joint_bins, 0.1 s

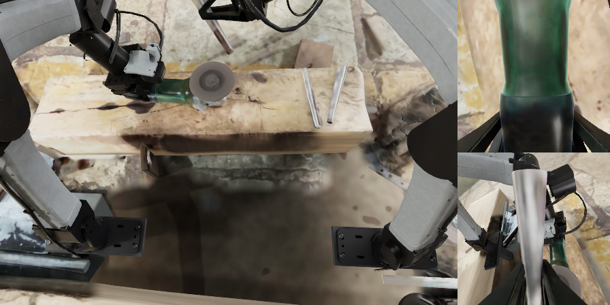R joints 30 119 117 -50 -57 -17, 359 62 423, -13 89 -43, 89 -9 -44, 19. L joints -2 116 79 -57 24 97, 349 230 183, -7 -40 -91, -99 14 1, 58. Camera 14 9 787, 28 3 -96, 4 -100 -2

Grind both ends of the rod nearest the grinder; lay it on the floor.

128 128 120 133 129 128 0 128 128 128 128 128 128 44
